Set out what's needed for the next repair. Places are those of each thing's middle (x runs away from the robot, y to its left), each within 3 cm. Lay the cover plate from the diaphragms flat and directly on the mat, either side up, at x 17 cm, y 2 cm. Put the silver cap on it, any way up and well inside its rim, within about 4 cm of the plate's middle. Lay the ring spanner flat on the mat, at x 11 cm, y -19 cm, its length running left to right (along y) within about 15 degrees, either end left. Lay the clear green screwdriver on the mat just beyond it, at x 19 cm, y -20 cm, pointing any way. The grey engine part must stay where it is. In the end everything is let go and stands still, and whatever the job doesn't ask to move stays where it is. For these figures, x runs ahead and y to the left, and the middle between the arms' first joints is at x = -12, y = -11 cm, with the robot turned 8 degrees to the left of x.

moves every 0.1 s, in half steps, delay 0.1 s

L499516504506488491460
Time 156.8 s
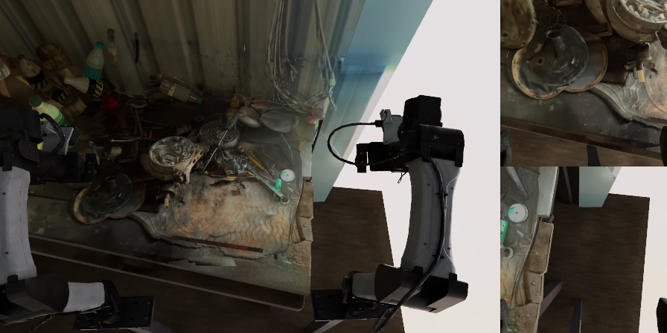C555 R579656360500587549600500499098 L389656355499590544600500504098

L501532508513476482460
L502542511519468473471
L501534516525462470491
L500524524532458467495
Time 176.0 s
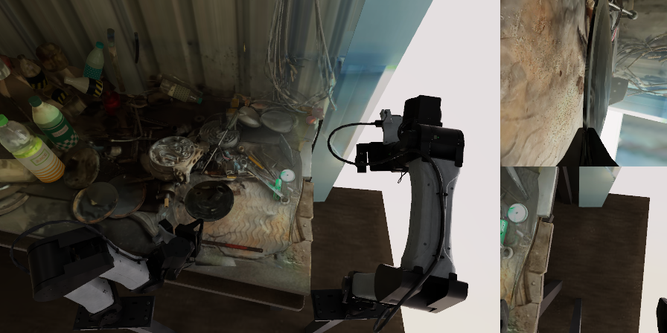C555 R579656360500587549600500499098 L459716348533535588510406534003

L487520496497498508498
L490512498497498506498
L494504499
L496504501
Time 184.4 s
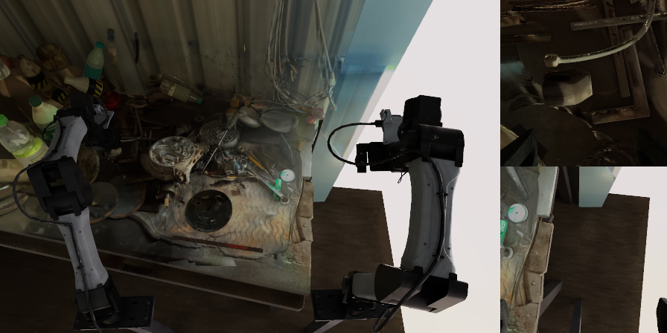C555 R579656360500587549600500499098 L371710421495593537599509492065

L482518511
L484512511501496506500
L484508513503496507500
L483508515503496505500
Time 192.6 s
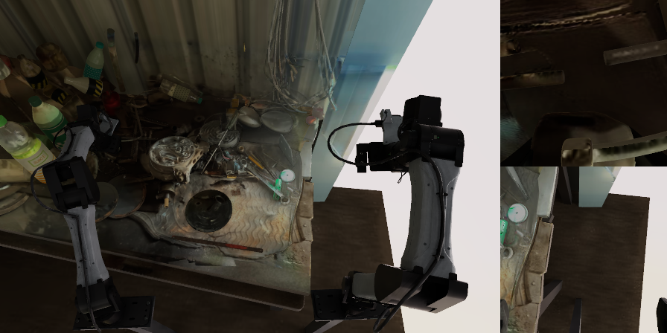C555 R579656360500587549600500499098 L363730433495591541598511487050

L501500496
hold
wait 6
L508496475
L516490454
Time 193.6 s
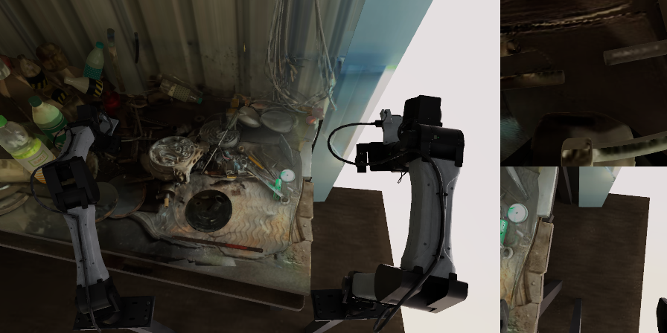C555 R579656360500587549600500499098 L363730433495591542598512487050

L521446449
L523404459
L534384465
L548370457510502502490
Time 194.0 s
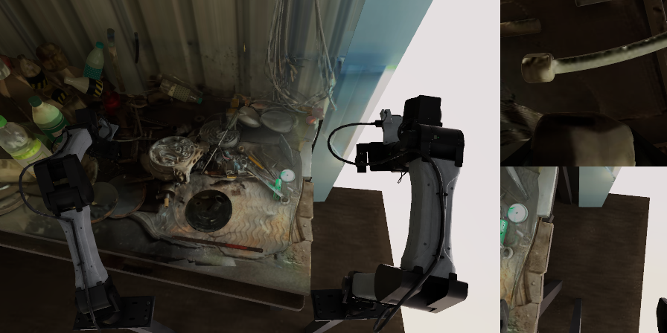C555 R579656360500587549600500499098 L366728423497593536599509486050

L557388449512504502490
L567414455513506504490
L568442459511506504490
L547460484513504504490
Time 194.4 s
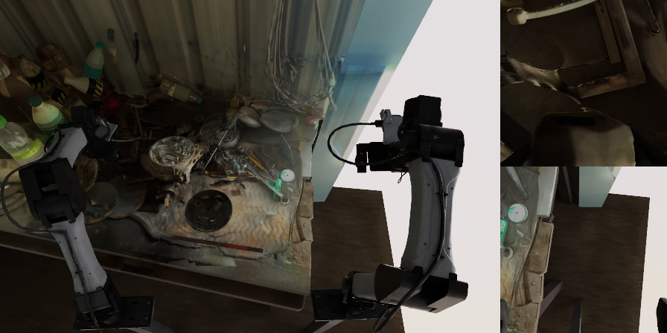C555 R579656360500587549600500499098 L374715410498594535598508483050

L541460487515502505490
L541452485519502505490
L552446470517502505490
L542442491519502505490
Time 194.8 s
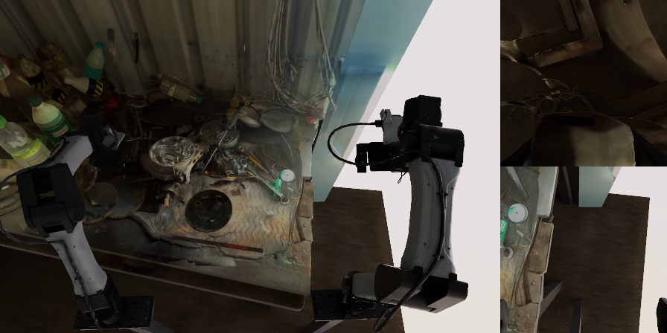C555 R579656360500587549600500499098 L382716401500594533598507480050

L544442493521502506490
L543450485520502503490
L553456464516502503490
L543454483516502503490
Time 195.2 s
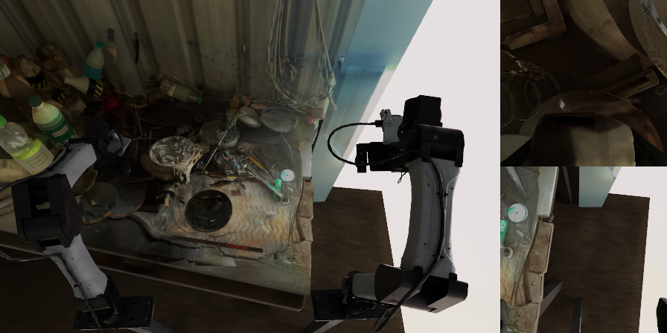C555 R579656360500587549600500499098 L390712393500594534597508477050

L546452490518502503490
L551458486518502503490
L562466470513502504490
L547464486514500502490
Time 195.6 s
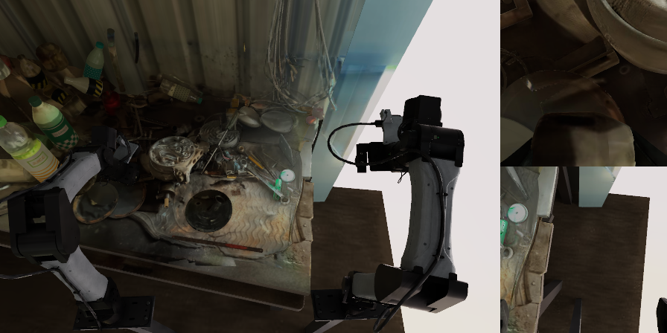C555 R579656360500587549600500499098 L398710385501594535596508474050

L550464494516500503490
L554470491514498502490
L568478479512500502490
L556474493514500500490
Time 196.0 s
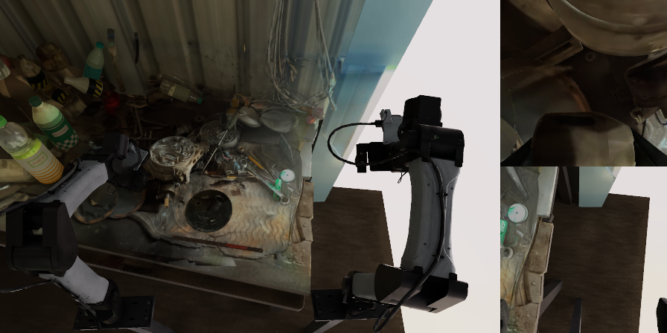C555 R579656360500587549600500499098 L407709379502593536595509471050

L555474499514498500490
L560476502514498500490
L574480496514498500490
L564478503516500499490
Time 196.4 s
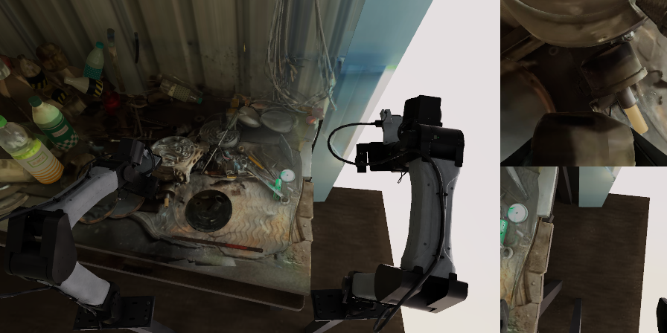C555 R579656360500587549600500499098 L417710374502594535594509468050

L562478505516496499490
L564478505516496499490
L577480499516496499490
L566478503514498498490
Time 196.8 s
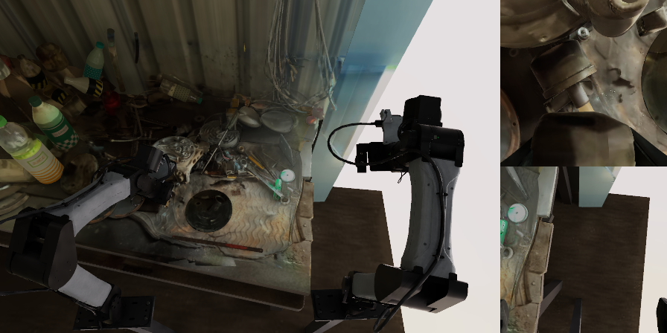C555 R579656360500587549600500499098 L427711370503594535593510465050

L564484505515496496490
L566490507514496498490
L579498503514496498490
L566498507513498498490
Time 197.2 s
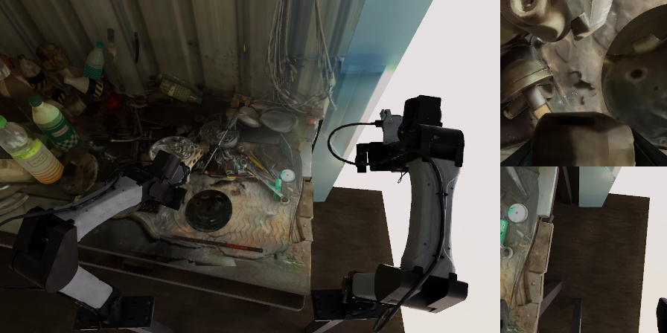C555 R579656360500587549600500499098 L438711366504593537592510463050

L563512513511496498490
L564520517513496498490
L576528517513496498490
L568518516513498496490
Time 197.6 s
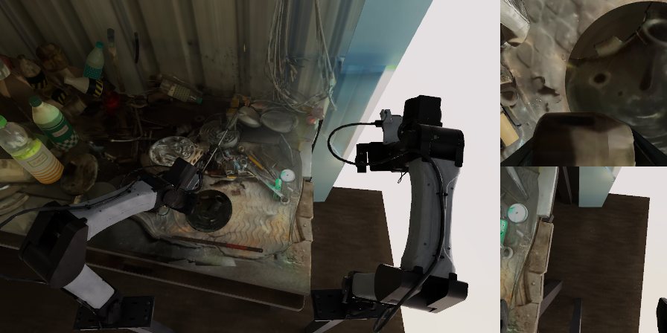C555 R579656360500587549600500499098 L447715364505593536591511461050

L559516520513496496490
L552512527515496494490
L550516527513496496490
L551514525513498496490
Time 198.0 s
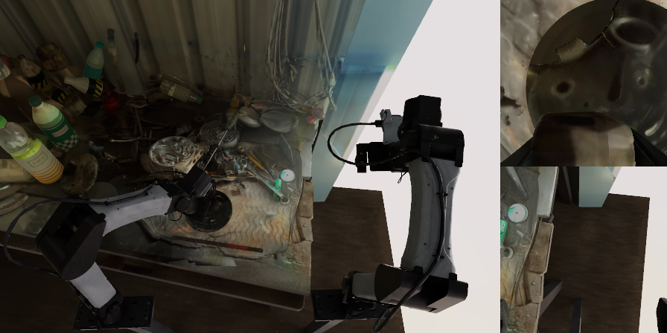C555 R579656360500587549600500499098 L454721362505593536591511459050

L547506524513498496490
L536502528515496494490
L529498531515496494490
L523500530513496494490
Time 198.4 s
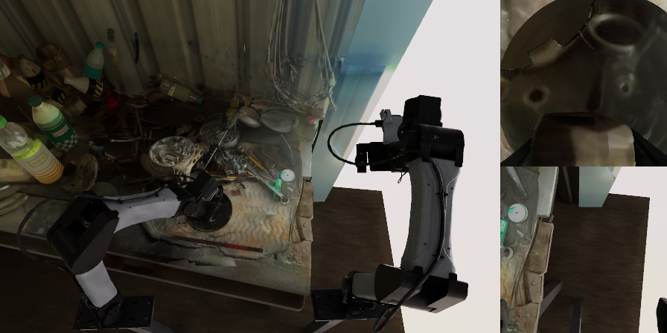C555 R579656360500587549600500499098 L458725362505593536590511459050

L520506526513496496490
L517510521511496498490
L515514519511496498490
L515508519511498498490
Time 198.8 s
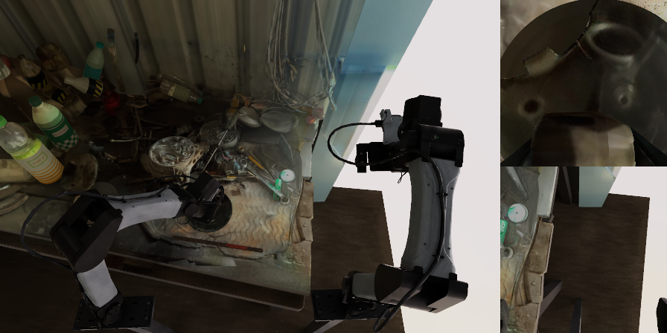C555 R579656360500587549600500499098 L459727363506592538591511459050

L517502519511498498490
L517494521511498498490
L517494521508498499490
L515494519508498499490
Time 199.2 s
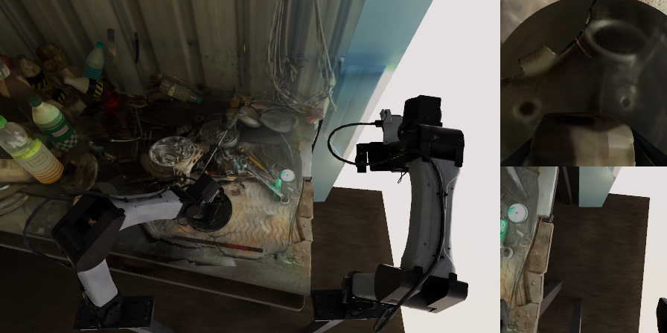C555 R579656360500587549600500499098 L459729363506592538591510460050

L515494519508498499490
L515492517508498499490
L513494516508498499490
L512494514506498499490
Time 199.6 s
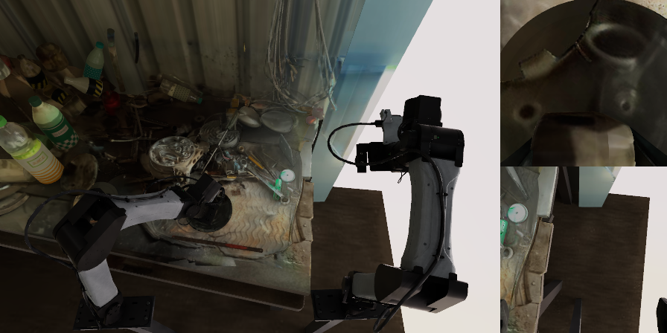C555 R579656360500587549600500499098 L459729364506592539591512460050

L508494512
L505494507
L504494503
L502494502
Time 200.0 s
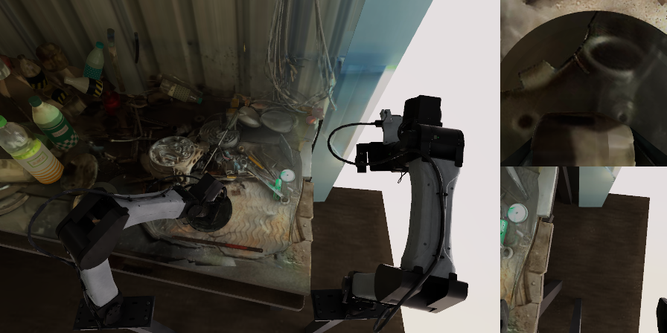C555 R579656360500587549600500499098 L460728365505591541591512461050

L502496500
L502496500
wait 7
R478518510494494497460 L502498500500500498524
R456536519490488496460 L502496500500500498524
R438554528485482495460 L500498500500500498518
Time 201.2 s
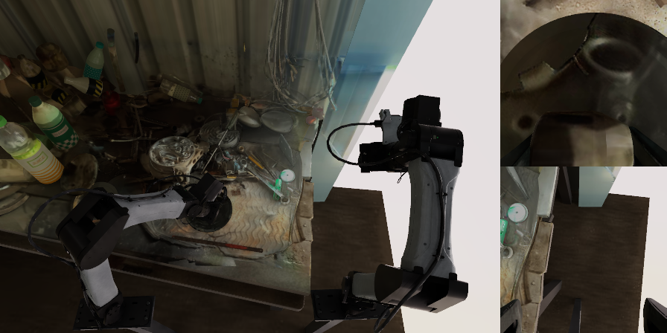C555 R577656361500588548600500501070 L460728365505591541591512461063

R459546525487490496481
R463546528489492494490
R458546529489490492500
R444554533487486492500
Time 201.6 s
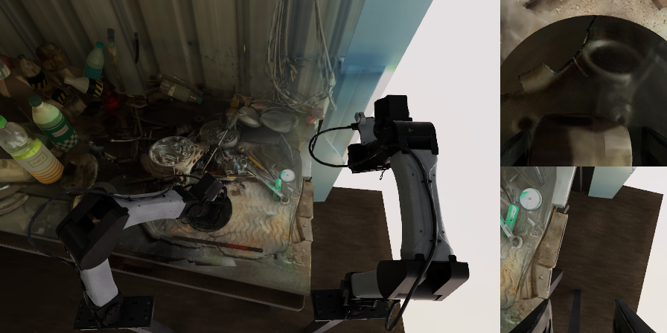C555 R568663364497591541599498512041 L461728365506591542591512461072

R459546527489490494500
R461548528489492494500
R457548527489490492500
R442554531487486492500
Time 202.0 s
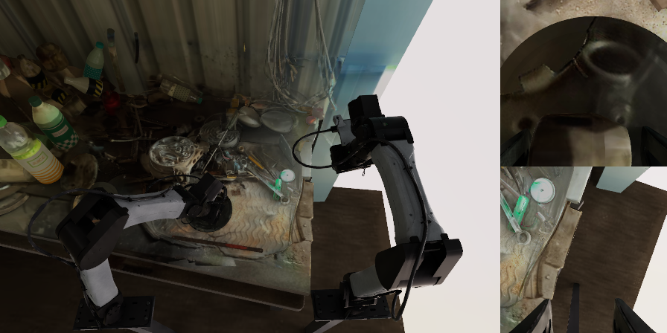C555 R560670368496594535598497520041 L461728366506591542591512461072

R457546525487490494500
R459548524487490494500 L496478487
R457546525489490492500 L492456474
R442550531487484492500 L490434466
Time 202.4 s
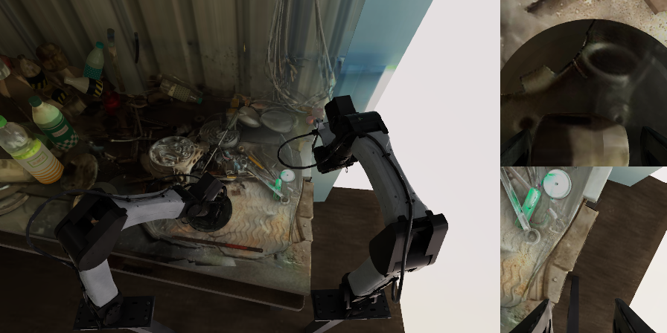C555 R552678372496596527596496529041 L461726365507590542591511461072

R453536526491488494500 L491450468
R455534529493488495500 L477460468495500505500
R453534528493488495500 L467464470493500507500
R439540534489484492500 L458454471493498505500
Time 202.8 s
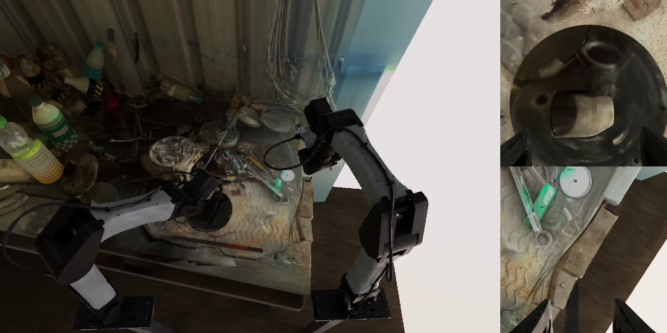C555 R544686375496598520593496537041 L460716362509590543592510461072

R453536526491486492500 L466462476493500503500
R455540525489486492500 L455468478493498503500
R456540521489484492500 L440472482491498503500
R442544529487480492500 L428468480489498502500
